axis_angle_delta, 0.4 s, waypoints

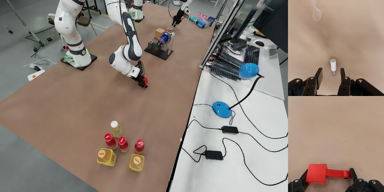R 603 -480 19, 52 39 -76, 58 -81 -2, 77. L 509 515 57, -26 -33 -91, 78 -63 0, 39. Camera 834 -1081 767, -20 53 -83, 89 44 6

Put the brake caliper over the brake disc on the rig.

right position: 2.2 0.5 1.2; rotation: 0.19 -0.96 0.21 4.0; gripper: 3.8
left position: 0.0 0.0 0.0; rotation: -0.84 0.29 -0.46 0.1; gripper: 3.8
